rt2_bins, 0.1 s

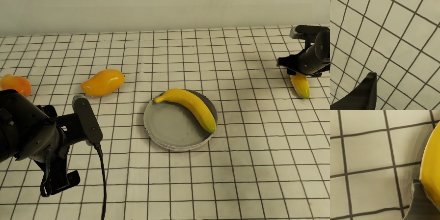R 596 -324 21, 52 -8 -85, -16 -99 -1, 35. L 286 252 123, 36 18 -92, -83 -39 -40, 99. Camera 23 31 579, 62 3 -78, 0 -100 -4

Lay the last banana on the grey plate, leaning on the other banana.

0 127 128 134 128 130 128 255 128 128 128 128 128 128 1
